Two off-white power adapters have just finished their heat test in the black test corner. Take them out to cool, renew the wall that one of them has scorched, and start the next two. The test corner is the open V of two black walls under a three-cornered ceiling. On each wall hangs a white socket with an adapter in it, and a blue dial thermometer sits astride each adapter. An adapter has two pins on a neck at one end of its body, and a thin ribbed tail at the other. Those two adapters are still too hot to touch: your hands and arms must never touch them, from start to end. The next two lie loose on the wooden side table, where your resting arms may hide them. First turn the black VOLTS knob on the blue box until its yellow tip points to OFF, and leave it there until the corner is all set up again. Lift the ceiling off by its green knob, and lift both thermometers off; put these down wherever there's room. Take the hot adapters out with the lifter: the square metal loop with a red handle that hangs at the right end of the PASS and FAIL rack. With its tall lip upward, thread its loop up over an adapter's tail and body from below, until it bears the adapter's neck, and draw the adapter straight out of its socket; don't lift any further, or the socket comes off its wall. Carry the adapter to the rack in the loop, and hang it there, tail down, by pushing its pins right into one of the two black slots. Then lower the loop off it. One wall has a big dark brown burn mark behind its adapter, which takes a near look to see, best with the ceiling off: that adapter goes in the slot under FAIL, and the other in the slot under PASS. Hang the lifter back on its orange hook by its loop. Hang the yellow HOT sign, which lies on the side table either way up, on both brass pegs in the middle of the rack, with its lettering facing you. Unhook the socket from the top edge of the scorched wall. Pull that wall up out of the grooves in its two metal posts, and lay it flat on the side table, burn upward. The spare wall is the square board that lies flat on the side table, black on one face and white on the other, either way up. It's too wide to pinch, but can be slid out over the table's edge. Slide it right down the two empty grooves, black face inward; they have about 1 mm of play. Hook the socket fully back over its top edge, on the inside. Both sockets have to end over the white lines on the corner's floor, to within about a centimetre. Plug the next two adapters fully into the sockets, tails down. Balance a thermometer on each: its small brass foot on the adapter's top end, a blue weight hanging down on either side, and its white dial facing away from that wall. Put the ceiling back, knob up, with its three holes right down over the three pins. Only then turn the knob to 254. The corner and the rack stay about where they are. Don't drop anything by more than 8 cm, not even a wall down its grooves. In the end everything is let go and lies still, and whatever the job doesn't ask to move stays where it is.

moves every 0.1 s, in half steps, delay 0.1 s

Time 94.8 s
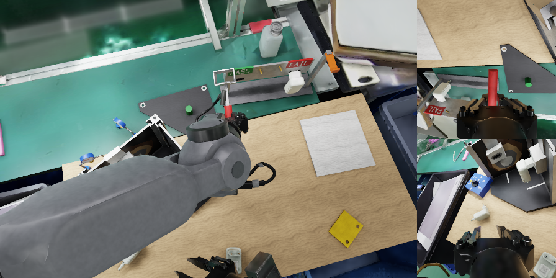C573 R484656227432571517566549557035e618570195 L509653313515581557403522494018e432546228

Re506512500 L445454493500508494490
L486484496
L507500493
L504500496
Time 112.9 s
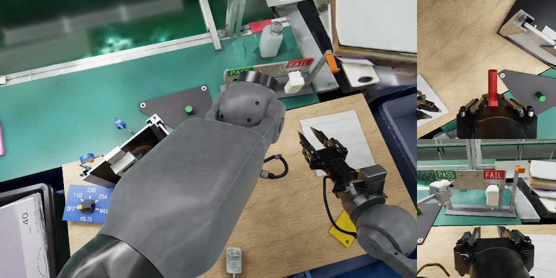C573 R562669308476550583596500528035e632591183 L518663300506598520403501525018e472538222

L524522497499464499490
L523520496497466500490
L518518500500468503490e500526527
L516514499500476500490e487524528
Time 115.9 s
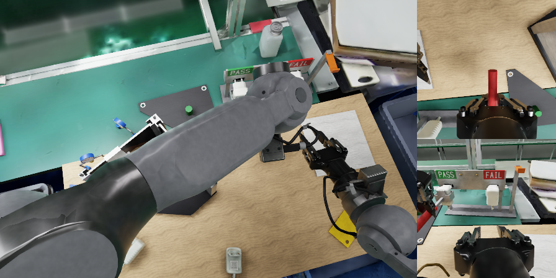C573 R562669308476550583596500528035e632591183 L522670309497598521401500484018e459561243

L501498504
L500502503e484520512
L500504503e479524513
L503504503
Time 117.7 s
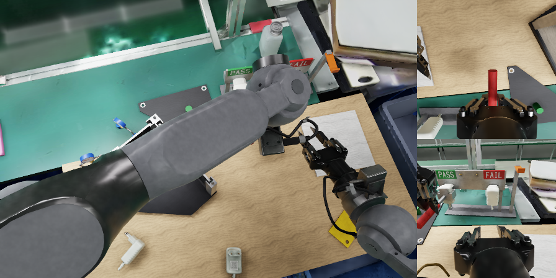C573 R562669308476550583596500528035e632591183 L522670312497598520401500485018e455568247

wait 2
L500510500501498501490
L500520500504500502490
L499534499
L500544497503500500490
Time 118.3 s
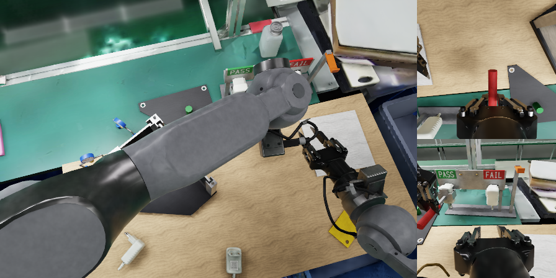C573 R562669308476550583596500528035e632591183 L522671313496597522401500484018e455569247

L500556497e495536515
L499564496501502501490e496542517
L500566494
L505560493
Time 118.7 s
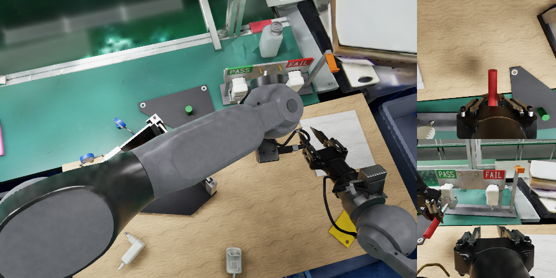C573 R562669308476550583596500528035e632591183 L522681314496597525401500484018e455574249

L503548494
L503536497
L504520499e495520507
L503510497e493516504
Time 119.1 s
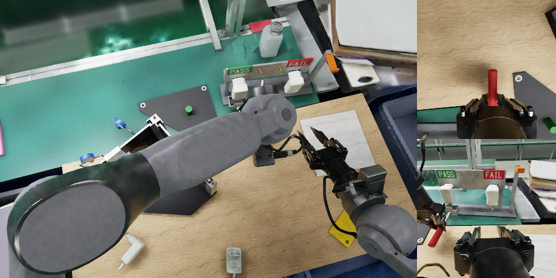C573 R562669308476550583596500528035e632591183 L522689313496597525401500484018e456578251

L503504494
hold
hold
L500502497
L500502497
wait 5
L503502479
L506500459
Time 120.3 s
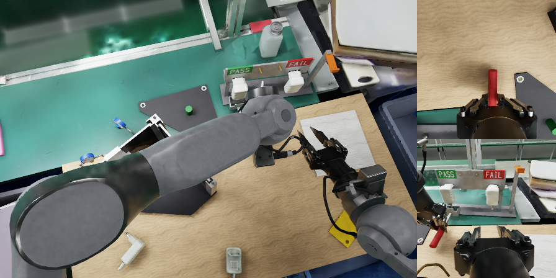C573 R562669308476550583596500528035e632591183 L522690313496597525401500484018e455580251

L508496447
L510490445
L502488460503508503490
L497488476504514504490e485496498
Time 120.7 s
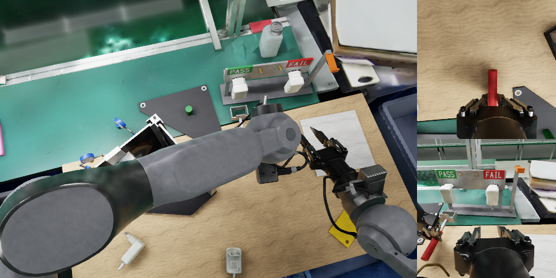C573 R562669308476550583596500528035e632591183 L523690304496597525401500485018e453577250

L488486487508520509490e482494498
L485486484509524510490
L483482478511530515490
L480476481513534515490
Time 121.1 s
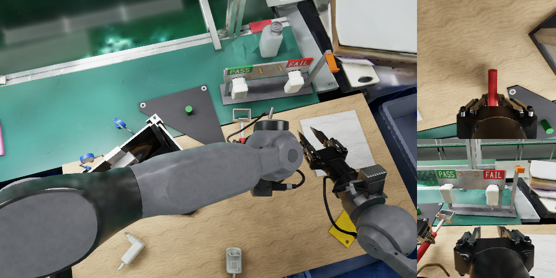C573 R562669308476550583596500528035e632591183 L521687301494595530400494497018e450575250

L482478484515534516490
L485482486516534515490
L490486492519532515490
L492488494520530517490
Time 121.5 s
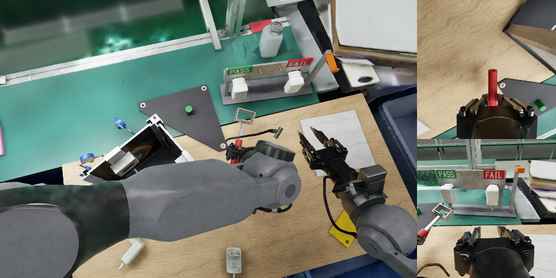C573 R562669308476550583596500528035e632591183 L516682299491589545404479521018e449569247

L496490501522530518490e506494497
L498492504522528518490e506500500
L498496507523526517490
L500496508526526517490
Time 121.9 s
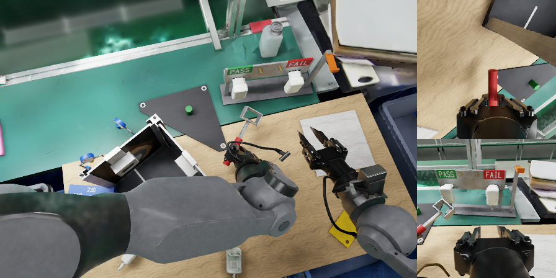C573 R562669308476550583596500528035e632591183 L515679302491578561414463535018e450567246

L497496511526524517490
L499496514526524517490e517512507
L498498513522518515490e508520509
L500506506515514511490
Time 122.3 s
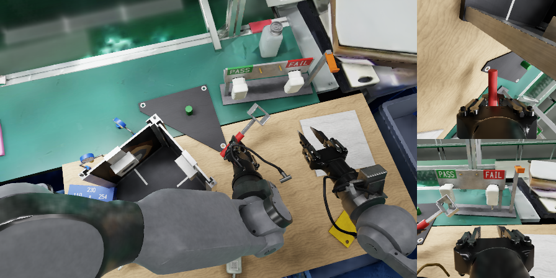C573 R562669308476550583596500528035e632591183 L516677306494564577426446539018e454567246

L501504504510510508490
L498502504508506506490
L501502501506504503490e497512506
L500504497e491512505
